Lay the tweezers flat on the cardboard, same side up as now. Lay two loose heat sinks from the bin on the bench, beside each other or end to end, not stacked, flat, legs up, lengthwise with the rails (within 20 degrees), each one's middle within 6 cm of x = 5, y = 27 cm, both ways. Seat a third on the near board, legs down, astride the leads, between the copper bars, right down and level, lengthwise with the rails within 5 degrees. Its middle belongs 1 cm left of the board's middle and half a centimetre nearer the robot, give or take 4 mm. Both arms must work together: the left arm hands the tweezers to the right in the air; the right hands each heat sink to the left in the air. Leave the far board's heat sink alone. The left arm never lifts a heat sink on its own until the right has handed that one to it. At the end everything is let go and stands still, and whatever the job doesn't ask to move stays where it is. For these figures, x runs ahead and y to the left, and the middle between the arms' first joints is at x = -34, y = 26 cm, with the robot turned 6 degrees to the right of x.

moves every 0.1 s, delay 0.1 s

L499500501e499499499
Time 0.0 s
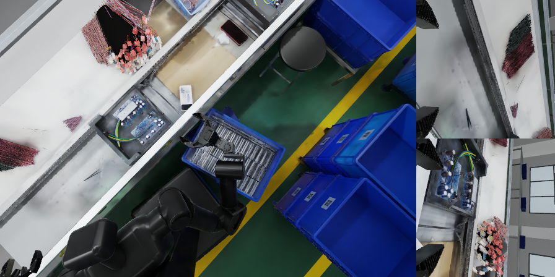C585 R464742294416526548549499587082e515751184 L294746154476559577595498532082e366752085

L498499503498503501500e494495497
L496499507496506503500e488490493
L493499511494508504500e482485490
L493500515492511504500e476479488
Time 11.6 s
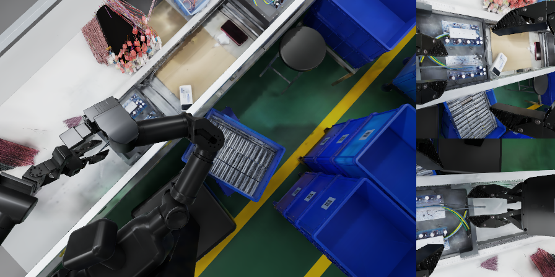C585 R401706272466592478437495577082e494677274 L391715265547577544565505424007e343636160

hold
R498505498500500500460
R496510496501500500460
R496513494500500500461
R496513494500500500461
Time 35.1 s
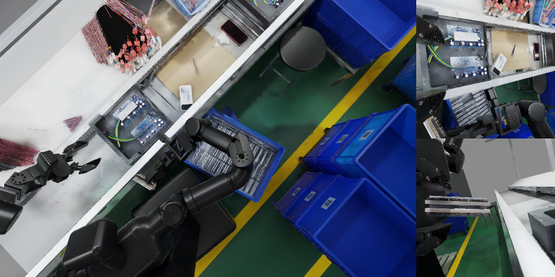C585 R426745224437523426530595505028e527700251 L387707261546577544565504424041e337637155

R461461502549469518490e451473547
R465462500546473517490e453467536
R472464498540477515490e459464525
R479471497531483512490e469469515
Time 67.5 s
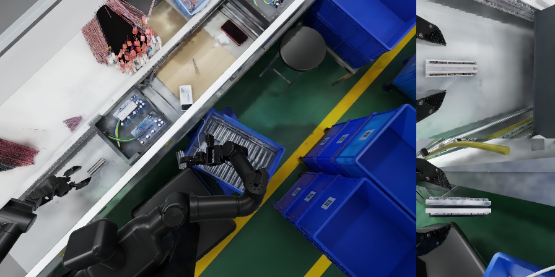C585 R457800242418553478558577473028e540710217 L335785235545577545571500430041e305684137

R465396450476487526490e497475527
R477412461479490521490e496482523
R487434474483493515490e496487516
R494461485490496508490e497493510
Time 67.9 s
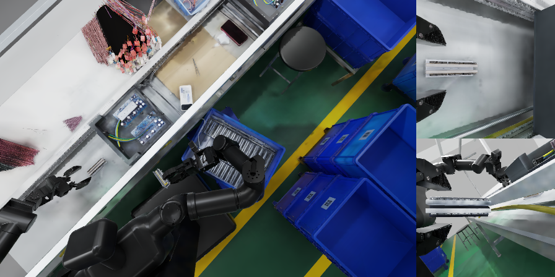C585 R443760224412511454534582455028e539701227 L335785235545577545571500430041e305684137

R498486494496498503490e499497503
R500497499
hold
hold
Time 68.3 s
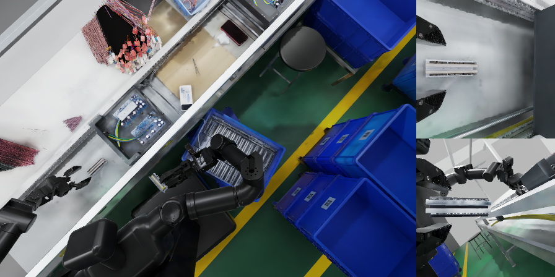C585 R442753221413504450532581451028e539699230 L335785235545577545571500430041e305684137

hold
hold
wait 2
R497497501502498501490e499501503
R488493503510491503490e494504516
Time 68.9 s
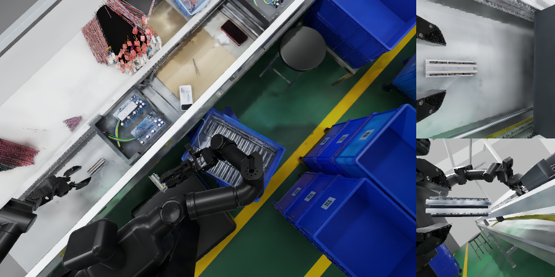C585 R441753222413504450532581451028e538700231 L335785235545577545571500430041e305684137

R475487506521481506490e486507534
R465479509530474510490e477506550
R459472510538470512490e467500557
R457468508544468513490e460491558
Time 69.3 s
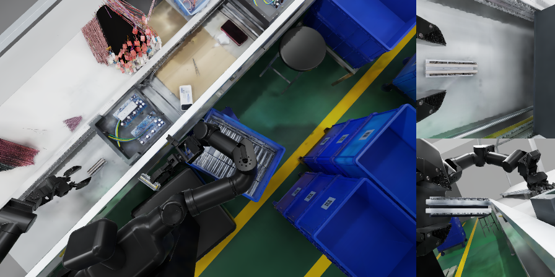C585 R431748224431516430533594490028e531701245 L335785235545577545571500430041e305684137

R457463506547468515490e454481555
R460462503548471516490e452473546
R465462499544474516490e455467534
R472465497539478515490e461464524
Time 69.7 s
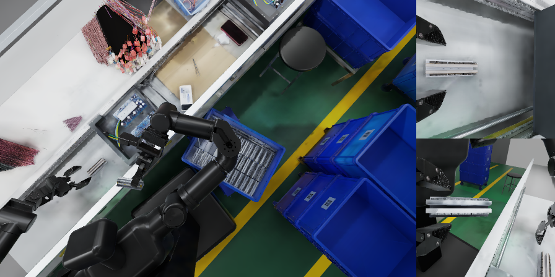C585 R415734225457554428504581559028e513693266 L335785235545577545571500430041e305684137

R479472496531484512490e471470514
R487482497518491508490e483481506
R494492499507497504490e494492502
R497498502
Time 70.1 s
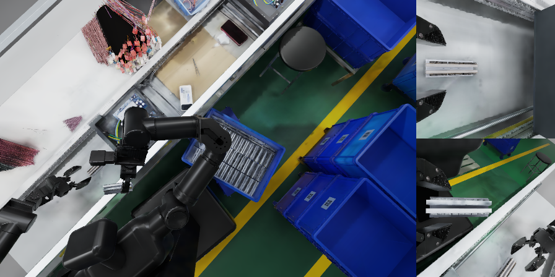C585 R408725223461572443480554582028e502683272 L335785235545577545571500430041e305684137

R498499501
R498499501
R498499501
R498499501
R498499501
R498500501
hold
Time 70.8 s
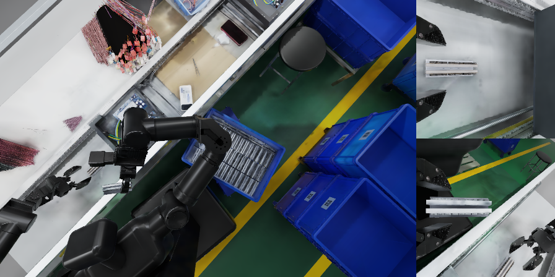C585 R408725223460572444479553582028e502683272 L335785235545577545571500430041e305684137

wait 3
L502497502500501500500e500499502
L505488506498504499500e502493509
L511475511495508499500e505483519
L517460516494511500500e509474527
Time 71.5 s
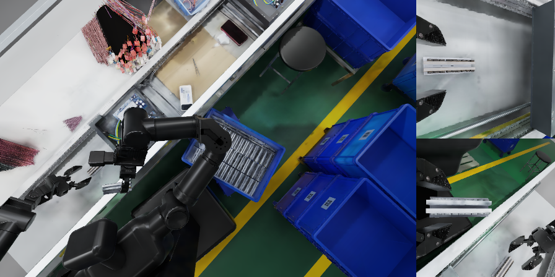C585 R407725224460572444480553582028e502683272 L337783235548578540568496427041e305682140

L525448517492513500500e514467532
L534439515490515500500e520461536
L543431511489516500500e526458537
L551427504487516499500e533456535
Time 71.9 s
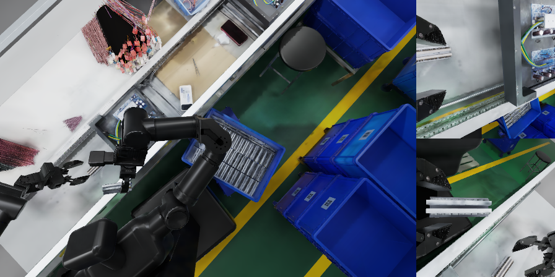C585 R407725224460572444480553582028e502683272 L349762239555581518552483416041e312669153

L557426496486516498500e538457533
L561430489486515499500e541460529
L561436483486514499500e542465524
L557443480486512499500e541470519
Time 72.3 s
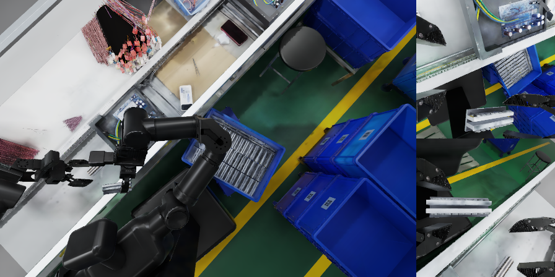C585 R407725224460572444480553582028e502683272 L373733235559580487532462413041e326652165

L548454480488510499500e536477515
L537467484491507499500e528484510
L522481490495504500500e517490506
L509492497e507496502
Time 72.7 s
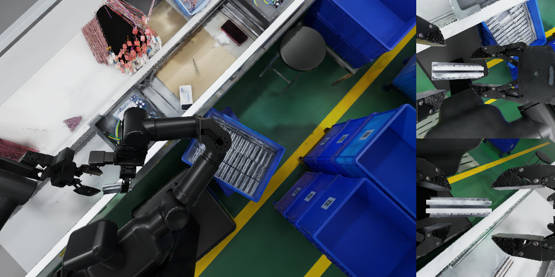C585 R407725224460572444480553582028e502683272 L391716227558575467520447417041e339644171

L502498500
hold
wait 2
L505509497e498502501
L512525489e495504500
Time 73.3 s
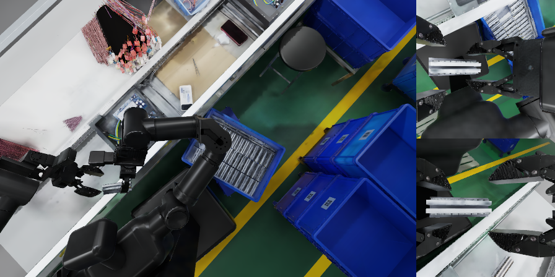C585 R407725224460572444480553582028e502683272 L392715227557575466520447417041e340643171

L514528484e494504499
L508514489e496502499
L502503497
hold
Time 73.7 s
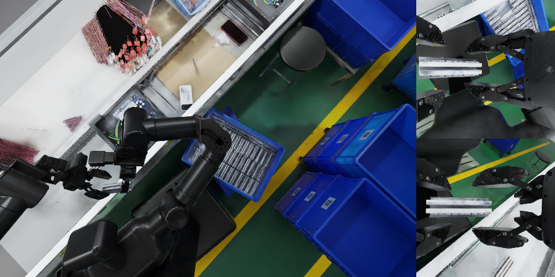C585 R407725224460572444480553582028e502683272 L396723223557575466520447417041e339644171

hold
hold
L500500500500500500460
L500500500500500500460
L500500500500500500468
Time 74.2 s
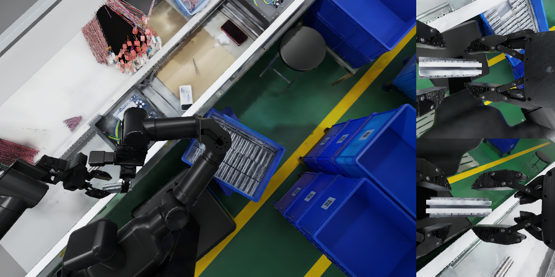C585 R407725224460572444480553582028e502683272 L396723223557575465520447418030e339644171

L500500500500500500473
L500500500500500500473
L500500500500500500473
R500499500500500500514
R500499500500500500509
R500500500500500500507
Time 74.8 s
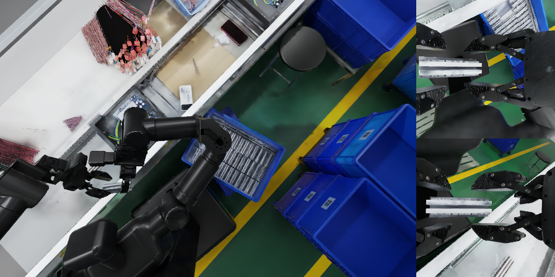C585 R407725224460572444480553582032e502683272 L396723223557575466520447418028e339644171

hold
hold
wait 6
R504494506e500498499
R510481515e502496498
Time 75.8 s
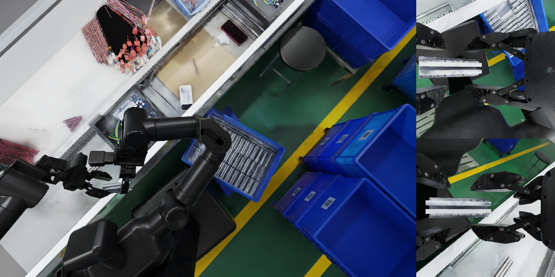C585 R408724224460572443479553582036e502683272 L396723223557575466520447418028e339644171

R510476517e503495497
R504485510e501497499
R501495503
R500499499
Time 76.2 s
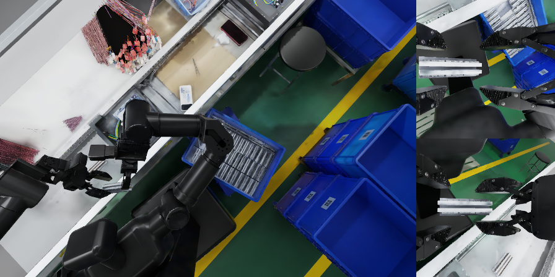C585 R411718229460573444480552583036e503682271 L396723223557575465520447418028e339644171

hold
hold
hold
L496503502501499501490e497501498
L486513506504497501490e490504495
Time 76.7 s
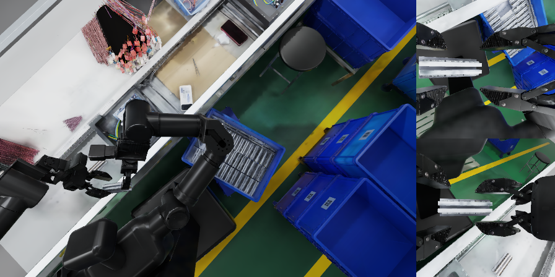C585 R411718229460572444480553583036e503682271 L396723223557575466520447417028e338645171

L473525511508494502490e481509490
L459538514510492503490e472516486
L451548515512490503490e467522483
L447556513513488503490e463527478
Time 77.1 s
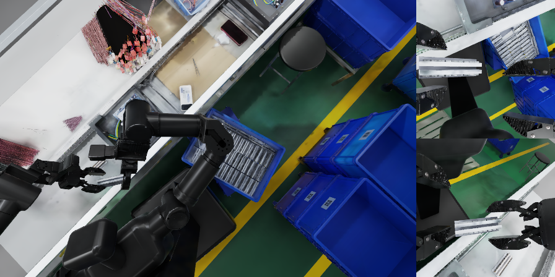C585 R411718229460572444480553582036e503682271 L383735229556581482529460413028e330649166

L446561507513487503490e462532473
L450564501513486502490e464535469
L457565494512486501490e467537466
L465562489511486501490e472538464
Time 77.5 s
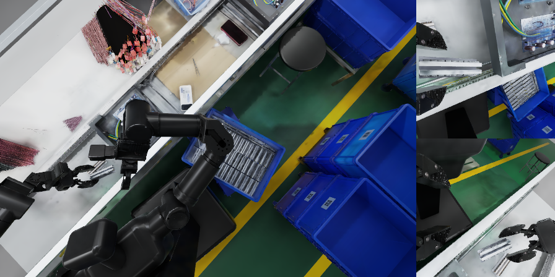C585 R411718229460572444480553582036e503682271 L361759233552585510548481414028e316662154

L474557485511486500490e477538463
L483549483510487499490e482535463
L491541481509488498490e488531467
L497531484507490498490e492525472
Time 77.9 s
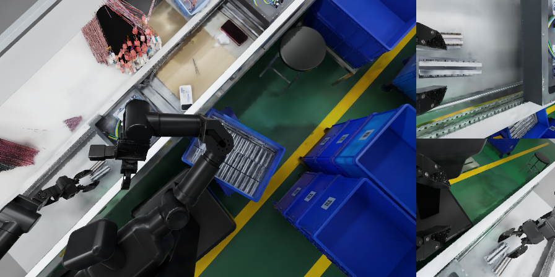C585 R411718229460572444480553582036e503682271 L350781228547582534564496423028e307676140

L500522487505492498490e495519479
L501512492503495498490e498511487
L502504496e499504495
hold
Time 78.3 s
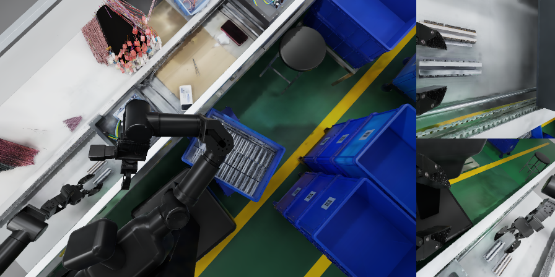C585 R411718229460572444480553582036e503682271 L349789224545578544571499430028e305683132

hold
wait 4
L500506500
L500512500
L499515499
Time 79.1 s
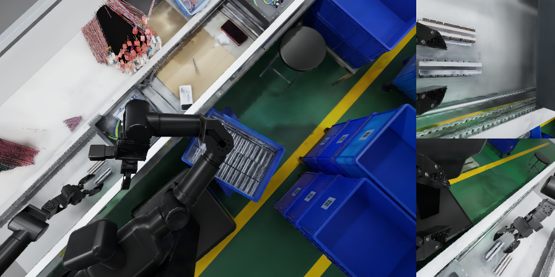C585 R411718229460572444480553582036e503682271 L350790224545578544571499430028e305684133

L499509499
L499506500
L498505500
L498505500
